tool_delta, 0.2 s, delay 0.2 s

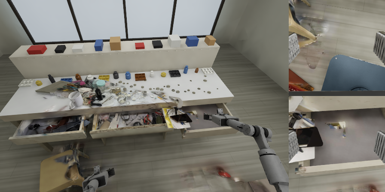R 442 729 537, 1 67 74, 100 -3 1, 81. L -236 862 224, -13 89 44, 96 0 29, 81. Base. Camera 858, 0 72 69, 100 -1 0

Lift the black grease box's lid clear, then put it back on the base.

R500500500500500500500 L500500500 B519499479
